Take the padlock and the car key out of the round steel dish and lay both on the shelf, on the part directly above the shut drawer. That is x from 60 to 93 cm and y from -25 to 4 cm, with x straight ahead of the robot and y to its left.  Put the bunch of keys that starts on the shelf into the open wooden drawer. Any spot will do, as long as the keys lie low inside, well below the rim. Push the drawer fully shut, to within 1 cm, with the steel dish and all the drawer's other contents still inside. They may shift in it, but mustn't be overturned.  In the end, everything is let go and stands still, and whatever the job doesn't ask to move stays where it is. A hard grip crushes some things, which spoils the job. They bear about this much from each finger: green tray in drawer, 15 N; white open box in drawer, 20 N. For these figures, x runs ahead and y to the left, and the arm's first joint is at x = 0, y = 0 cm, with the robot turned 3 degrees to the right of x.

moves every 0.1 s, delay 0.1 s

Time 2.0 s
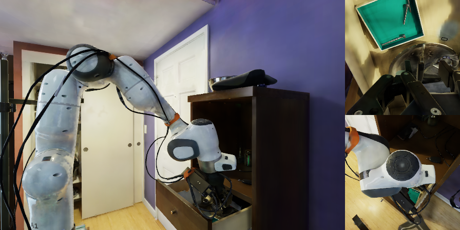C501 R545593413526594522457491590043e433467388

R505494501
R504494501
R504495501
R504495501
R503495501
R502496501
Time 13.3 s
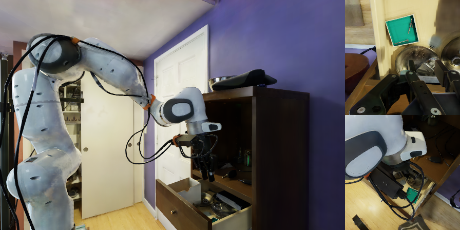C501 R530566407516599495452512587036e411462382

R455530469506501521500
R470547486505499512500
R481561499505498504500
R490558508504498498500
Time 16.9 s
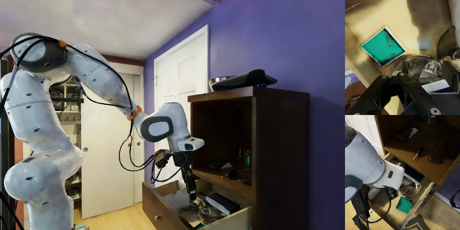C501 R518579409525597499492503600052e402462383

R559514536504523487500
R553524530504518490500
R537531516503508496500
R523534506503499500500
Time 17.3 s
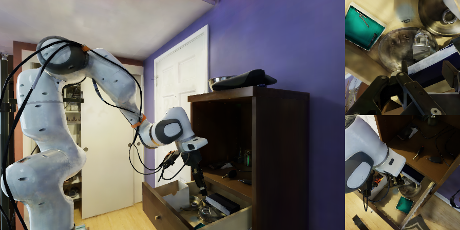C501 R531581418536593493515502599052e414463386

R513525502502496501500
R508514501501495501500
R508506504501496499500
R508502506501496499500
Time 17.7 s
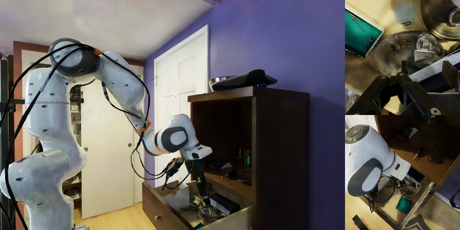C501 R533588416534594494515501599052e422464386

R508502507501497499500
R507502507
R507502507
R507502507
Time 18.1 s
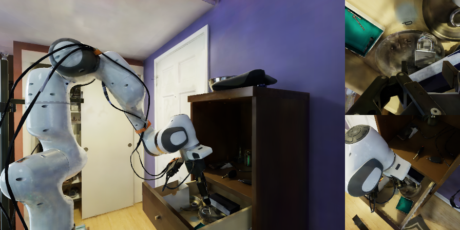C501 R533588416534594494513501599052e422464386

R507502506
R506503505
R504503504
R502502503
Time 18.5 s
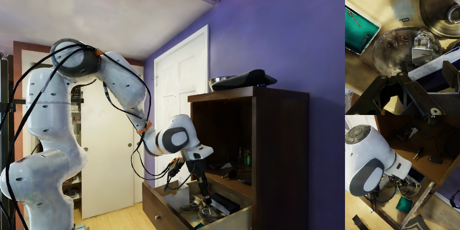C501 R535588418535594496512500599052e423464385

hold
hold
hold
R499498499
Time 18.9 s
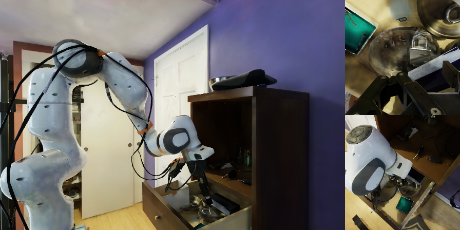C501 R535589418534594496511500599052e424464385

R499499498
R499499499
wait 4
R497515499500497499500
R494531500500493499500
R498533499501494500500
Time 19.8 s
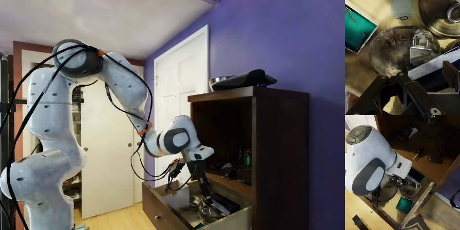C501 R535590418536593496508501600052e426464385

R504529499502497501500
R511519499
R515511500501501500500
R515508500
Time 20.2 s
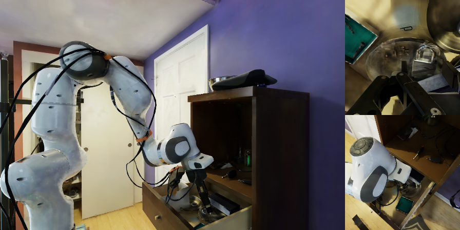C501 R535597417536593497506501600052e431466384

R514508499
R508509496
R504509493
R502509492
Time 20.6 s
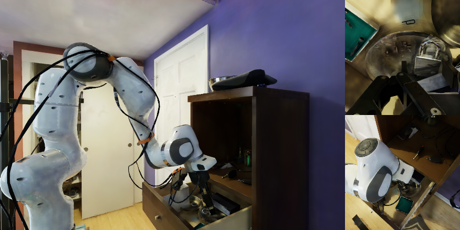C501 R538598416536593497506501600052e434467384

R501509492
R500510492
R499510493
R498510492
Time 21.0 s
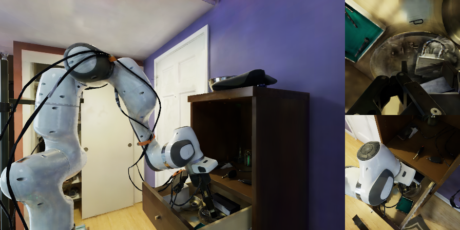C501 R538600414536593497506501600052e435467383

R498510492
R498507494
R498506495
R497506496
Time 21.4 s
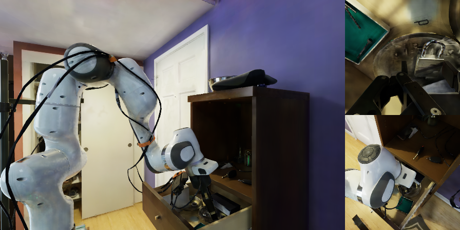C501 R538601413537593497506501600052e435467383

R497506496
R497506496
R497506496
R497506496501501501460
R497506496501501501460
R497507496500500502460
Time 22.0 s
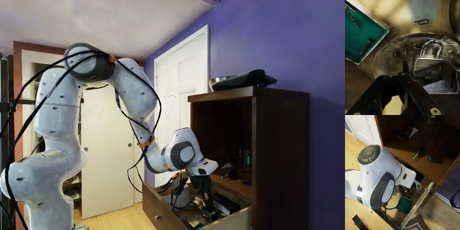C501 R538601413537593498507500600045e435467383

R499504499500500501460
R499503501500500501462
R499503501500500501462
R499503501500500501462
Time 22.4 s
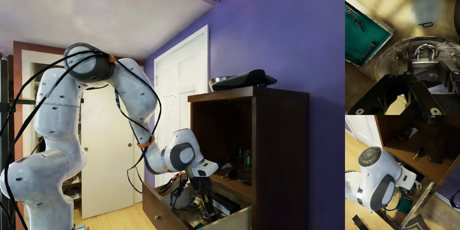C501 R538601412536593498507500600038e436467382

R499503501
R499503501
R499503501
R499503501
R499503501
R499503501
R499503501
R499503501
R499503501
R499503501
R499503501
R499503501
R499503501
R499503501
R499503501
R499503501
R499503501
R488482499500499501490
R477462497
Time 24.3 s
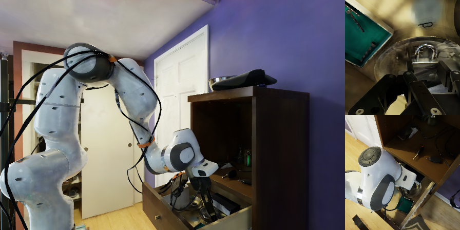C501 R538601412536593498507499600038e433467383

R470439503500494498490
R468417509499489494490
R470403520499479489490
R470398530500471486490
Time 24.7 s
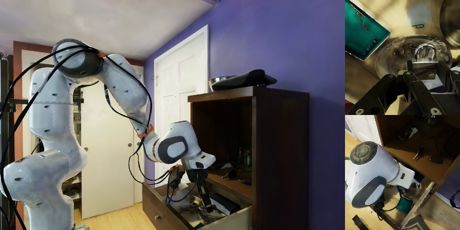C501 R533591414535594503500497600038e423464384

R481409541501469486490
R493422548502470487490
R516452554503476490490
R537476559503482492490
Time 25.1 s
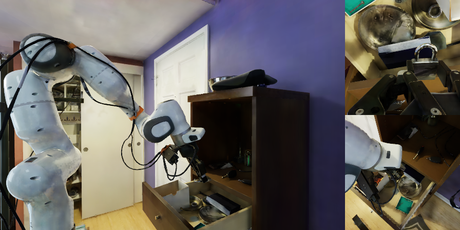C501 R530569426544589514471499596038e405462383

R552493560503486494490
R562502561503489495490
R562502559503489495490
R559496557503489494490
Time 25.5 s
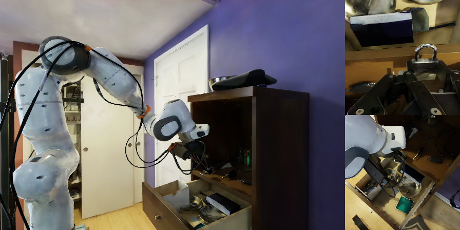C501 R539568440545587521458500591038e415463385

R548493547503491494490
R537491538503493495490
R523493523502496496490
R513495512502499496490
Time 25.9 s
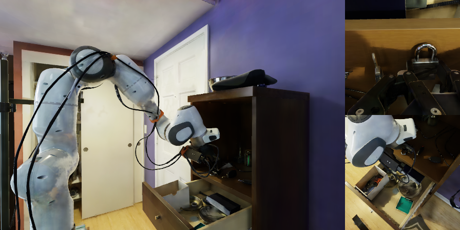C501 R551572451545586526451500587038e430466390

R505494506502500497490
R501493503
R500493503
R500493503
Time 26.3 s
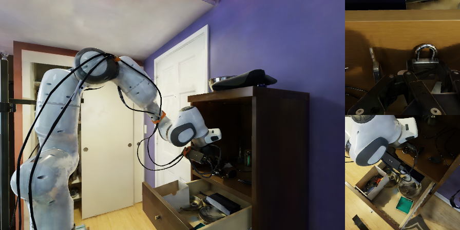C501 R553572452546585527451500587037e432467390

R500493503
R500493503
R500493503
R500494503
R500494503501500499516
R500494503500500499516
R500494502500500499516
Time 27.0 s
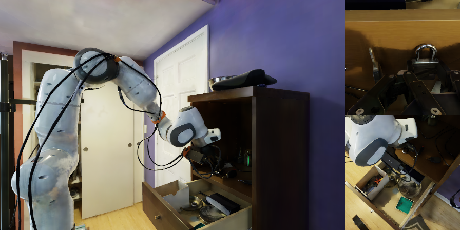C501 R553572452546584527451499587040e432467391

R500494501500500499511
R500494500
R500495499
R500496499
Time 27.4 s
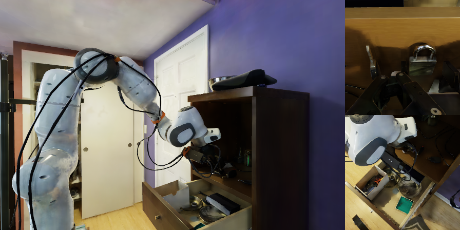C501 R553572453547584527450499587054e432467391

R500498499
hold
hold
hold
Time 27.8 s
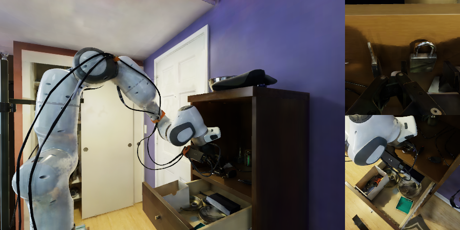C501 R553571453548584528451500587054e432467391

hold
hold
hold
hold
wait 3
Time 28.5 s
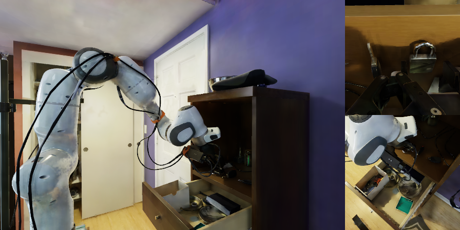C501 R553571453547584527451500587054e431467390

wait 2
R493480489500505499500
R485461478500509498500
R490460470500517497500
R492468471501519496500
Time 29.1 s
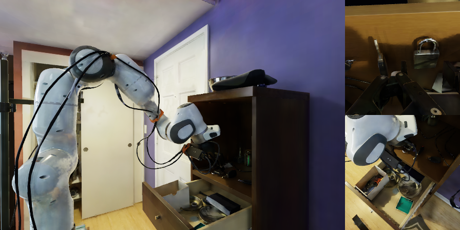C501 R553564448550583523458501591054e428465389

R499482471501523496500
R503493475501521496500
R512502475501524496500
R513504482502519496500
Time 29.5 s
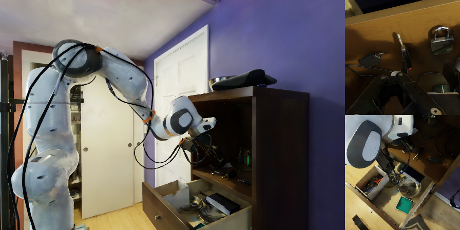C501 R553559441557581512476503597054e422464386

R521506482502523495500
R526504481502527494500
R530503479502530494500
R531501480503531494500
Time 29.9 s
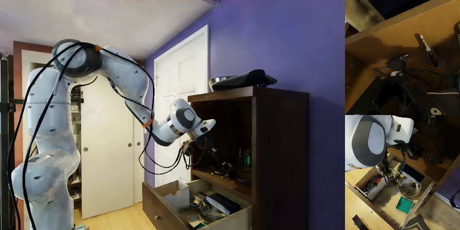C501 R557560431563578496503504600054e424464386

R531501481503530494500
R531505486503526494500
R531510491502522495500
R529517502502513497500
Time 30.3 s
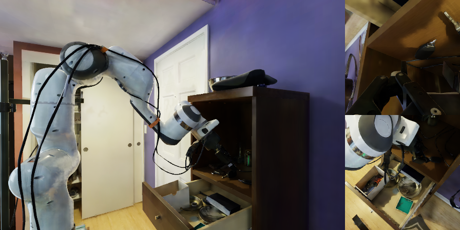C501 R564559421564573476534501594054e428465387

R526523510502505500500
R518521517502498501500
R510516519501494502500
R506510518501493502500
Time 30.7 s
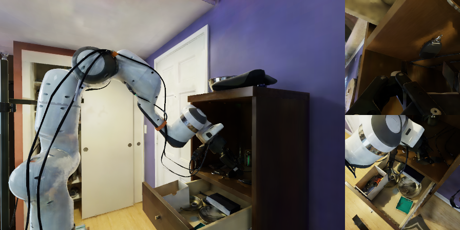C501 R569563420563572471542500591054e434467388

R504507517501494502500
R504506516501494501500
R504506516502495501500
R503506515502495502500
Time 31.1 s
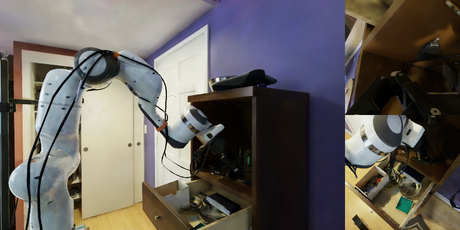C501 R570563421563572471541500591054e435468389

R503507515502495502500
R503507513501496502500
R503506509501497502500
R502504506
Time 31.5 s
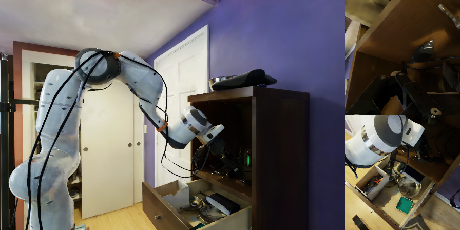C501 R570564424564573475537500593054e436468389

R501502503
hold
hold
R498499499
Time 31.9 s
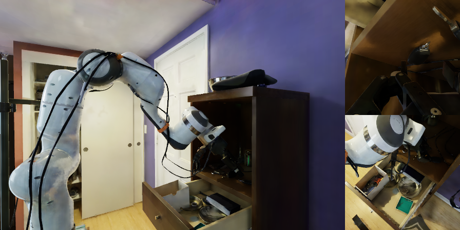C501 R571565425564573475536500593054e437469389

R498499499
R498499499
R498499499
R498499499
R499499498
R499499498
R511514492
R523528486
R525530487
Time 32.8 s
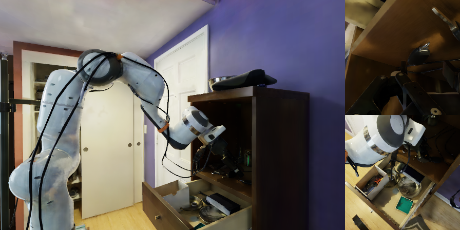C501 R571566424563574475537500593054e438469389

R525526491
R519515497
R513505501500500497500
R509500502500500496500
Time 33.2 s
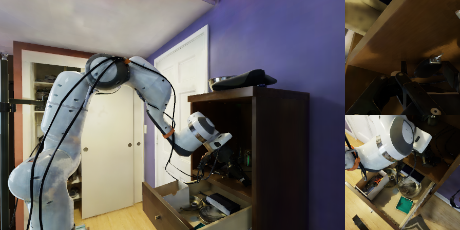C501 R575573421561575475537501593054e444472389

R507498502500500496500
R506499501500500497500
R505500501
R505500501
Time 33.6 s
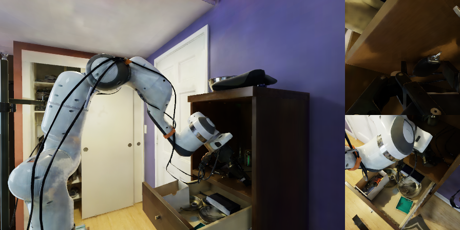C501 R576573421562575475537500593054e444472389

R505500501
R505501501500500498460
R504502501500500498460
R503502500500500499460
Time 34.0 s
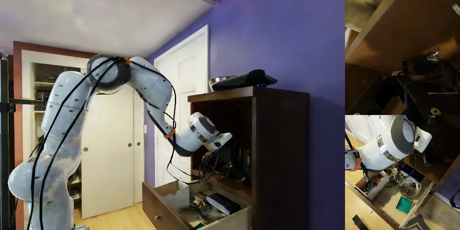C501 R577572421563574475537500593046e444472389

R502502500500500499460
R501501500500500500465
R500501500500500500466
R500501500499500500466
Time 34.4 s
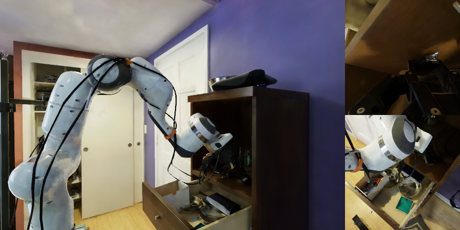C501 R577572421564573476537499593034e445472389

hold
hold
hold
hold
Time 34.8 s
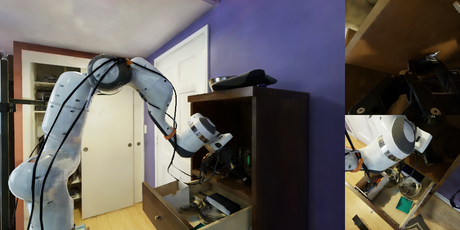C501 R577572422564573475536499593034e443471389

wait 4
R482483504500498502490
R465465508500495503490
R446462504500485507490
R431461496499476510490
R427474484499470512490
R440484479500475509490
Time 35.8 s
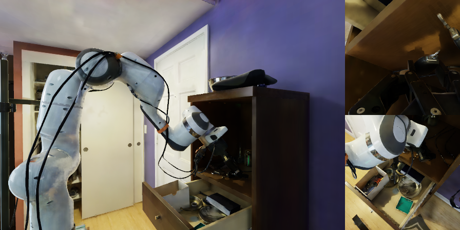C501 R568566426561577485522502598034e436468388

R446493476500476508490
R457497481500480506490
R456496483500479506490
R464493488501483504490
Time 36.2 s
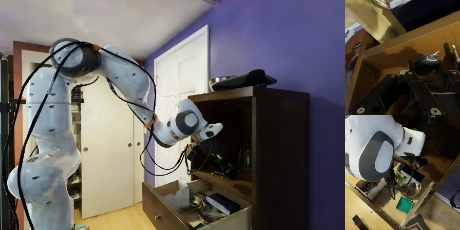C501 R554566420555584499497503600034e422464384

R458490488501480505490
R465489491501484504490
R458492489501480505490
R452496486501476507490
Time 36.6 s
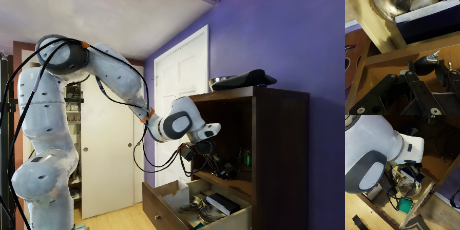C501 R547565418549587508480503598034e415462381

R449511483501475508490
R451523481501476508490
R463544481502483505490
R476560482502490503490
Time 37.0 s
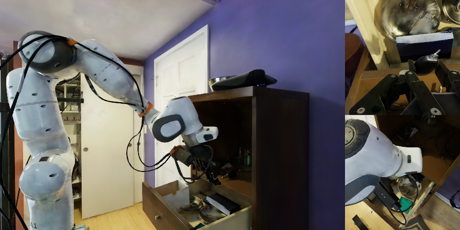C501 R537570413540590516460501592034e412462377

R493564486502498499490
R507564488501503497490
R512552491499504496490
R513539493498503497490
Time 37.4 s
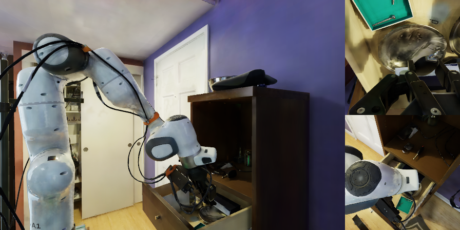C501 R533589410537591520457497590034e420463380

R515522496498501497490
R516509499499500497490
R515502500500500497490
R512501500500500497490
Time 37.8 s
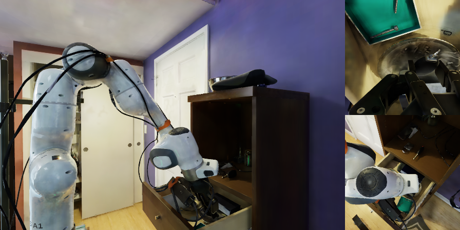C501 R536598410537591518458499591034e429466388

R507499499
R504498498
R502496497
R502495496
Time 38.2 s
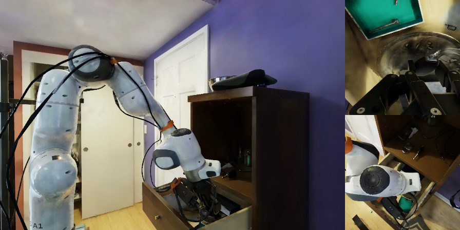C501 R538599411538591518458500591034e431466390

R501495496
R501495496
R501496496
R501496497
R500496497501501498516
R500497498501501499516
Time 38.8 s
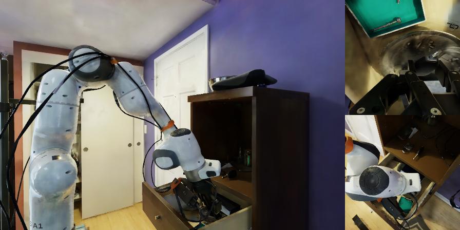C501 R538598410539590518458500591034e431466390

R499497499501500500516
R499498499501500500510
R499498500
R498498500
